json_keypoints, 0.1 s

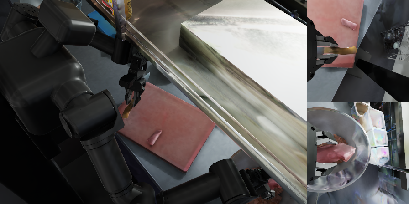R 412 -645 170, 62 -22 -75, -32 -95 1, 60. L 263 -27 127, -41 -21 -89, -46 89 0, 24. Camera -113 -656 1171, 36 45 -82, 78 -62 0
{"right": {"points": [336.9, -619.2, 260.6, 424.6, -607.6, 170.2, 398.7, -683.2, 170.7]}, "left": {"points": [311.7, -1.6, 233.9, 252.5, -7.5, 127.4, 273.0, -46.8, 127.4]}}

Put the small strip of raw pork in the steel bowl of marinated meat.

{"right": {"points": [324.8, -627.0, 255.6, 403.2, -637.9, 163.2, 388.1, -675.2, 163.5]}, "left": {"points": [311.6, -1.7, 234.1, 258.2, -18.3, 127.4, 267.4, -36.0, 127.4]}}
